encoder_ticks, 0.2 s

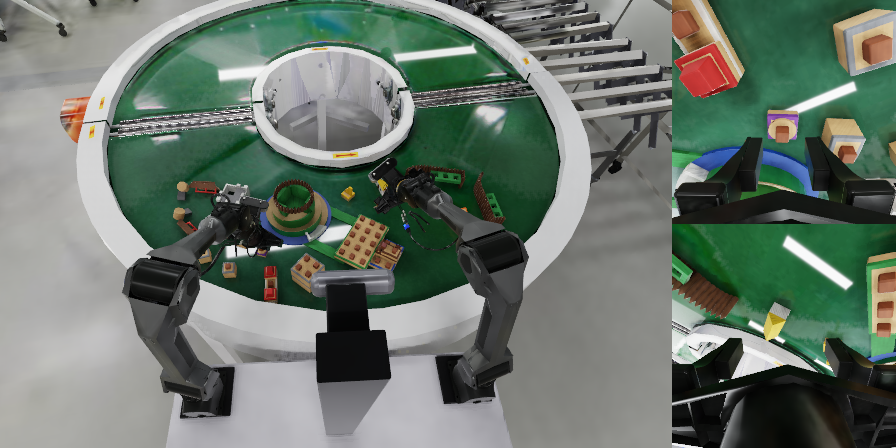R joints 15 111 -78 -14 25 -11, 485 -178 108, 63 6 -77, -51 78 -36, 85. L joints -15 102 -62 -2 41 4, 358 203 50, 24 -8 -97, 31 95 0, 37. Camera -181 28 920, 57 -4 -82, -5 -100 1
2223,3309,1165,1887,2332,1919,85,1874,3214,1338,2021,2514,2098,37

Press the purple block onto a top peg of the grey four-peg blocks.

2193,3344,1193,1783,2116,2021,85,1874,3214,1339,2020,2513,2099,36
